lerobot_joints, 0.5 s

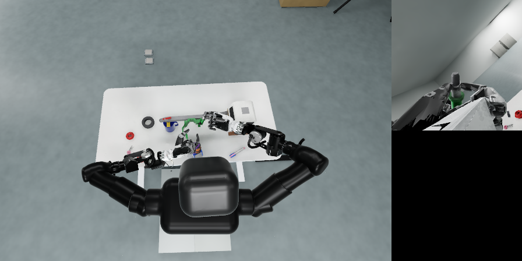R joints 122 -50 -45 111 54 18 7, 383 -26 390, 12 92 36, 70 18 -69, 13, tips -17 124 197, -18 158 214, -29 117 165, -49 121 160, -70 124 156. L joints -52 55 -9 -125 -120 -15 38, 297 29 381, 82 -44 37, -44 -89 -8, 37, tips 19 101 206, 21 168 209, 30 114 158, 51 119 153, 72 125 149. Camera 2 26 1207, 35 -1 -94, 0 -100 1
{"right_j1.pos": 122.0, "right_j2.pos": -49.9, "right_j3.pos": -44.7, "right_j4.pos": 111.3, "right_j5.pos": 53.8, "right_j6.pos": 17.9, "right_j7.pos": 7.0, "right_grip.pos": 14, "right_thumb_x.pos": -17.3, "right_thumb_y.pos": 123.6, "right_thumb_z.pos": 197.1, "right_index_x.pos": -17.9, "right_index_y.pos": 157.7, "right_index_z.pos": 213.8, "right_middle_x.pos": -28.7, "right_middle_y.pos": 117.2, "right_middle_z.pos": 164.8, "right_ring_x.pos": -49.4, "right_ring_y.pos": 121.1, "right_ring_z.pos": 159.9, "right_little_x.pos": -69.8, "right_little_y.pos": 124.1, "right_little_z.pos": 155.5, "left_j1.pos": -52.3, "left_j2.pos": 55.1, "left_j3.pos": -8.9, "left_j4.pos": -125.4, "left_j5.pos": -119.5, "left_j6.pos": -15.0, "left_j7.pos": 37.5, "left_grip.pos": 37, "left_thumb_x.pos": 19.4, "left_thumb_y.pos": 100.6, "left_thumb_z.pos": 206.4, "left_index_x.pos": 20.9, "left_index_y.pos": 168.3, "left_index_z.pos": 209.1, "left_middle_x.pos": 30.2, "left_middle_y.pos": 114.3, "left_middle_z.pos": 157.6, "left_ring_x.pos": 51.0, "left_ring_y.pos": 119.3, "left_ring_z.pos": 153.0, "left_little_x.pos": 71.7, "left_little_y.pos": 124.6, "left_little_z.pos": 148.8}

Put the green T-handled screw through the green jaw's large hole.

{"right_j1.pos": 122.5, "right_j2.pos": -50.9, "right_j3.pos": -43.0, "right_j4.pos": 111.5, "right_j5.pos": 54.0, "right_j6.pos": 19.9, "right_j7.pos": 8.7, "right_grip.pos": 0, "right_thumb_x.pos": -17.3, "right_thumb_y.pos": 123.4, "right_thumb_z.pos": 197.2, "right_index_x.pos": -17.9, "right_index_y.pos": 158.0, "right_index_z.pos": 213.9, "right_middle_x.pos": -28.7, "right_middle_y.pos": 117.2, "right_middle_z.pos": 164.8, "right_ring_x.pos": -49.4, "right_ring_y.pos": 121.1, "right_ring_z.pos": 159.9, "right_little_x.pos": -69.8, "right_little_y.pos": 124.1, "right_little_z.pos": 155.5, "left_j1.pos": -50.1, "left_j2.pos": 53.0, "left_j3.pos": -14.1, "left_j4.pos": -123.8, "left_j5.pos": -119.5, "left_j6.pos": -11.7, "left_j7.pos": 35.4, "left_grip.pos": 35, "left_thumb_x.pos": 19.4, "left_thumb_y.pos": 100.5, "left_thumb_z.pos": 206.4, "left_index_x.pos": 20.8, "left_index_y.pos": 168.4, "left_index_z.pos": 209.1, "left_middle_x.pos": 30.1, "left_middle_y.pos": 114.3, "left_middle_z.pos": 157.4, "left_ring_x.pos": 51.0, "left_ring_y.pos": 119.3, "left_ring_z.pos": 153.0, "left_little_x.pos": 71.7, "left_little_y.pos": 124.6, "left_little_z.pos": 148.8}
